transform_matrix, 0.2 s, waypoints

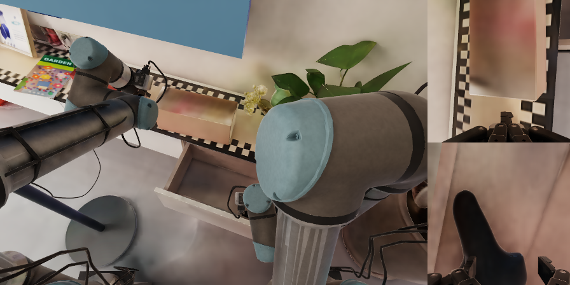R 318 -213 171, 25 -30 -92, 96 -6 28, 80. L 641 239 413, 42 -16 -89, -86 24 -45, 0. Camera 66 -3 1018, 52 -1 -85, 0 -100 1
right matrix: 0.135 0.959 0.251 0.318 0.952 -0.055 -0.301 -0.213 -0.275 0.280 -0.920 0.171; gripper: 0.080
left matrix: -0.287 -0.861 0.421 0.641 -0.957 0.242 -0.158 0.239 0.034 -0.448 -0.893 0.413; gripper: 0.000

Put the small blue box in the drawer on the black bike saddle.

right matrix: 0.385 0.786 0.483 0.331 0.898 -0.200 -0.391 -0.184 -0.211 0.584 -0.784 0.219
left matrix: -0.285 -0.861 0.422 0.641 -0.958 0.240 -0.157 0.240 0.034 -0.449 -0.893 0.413
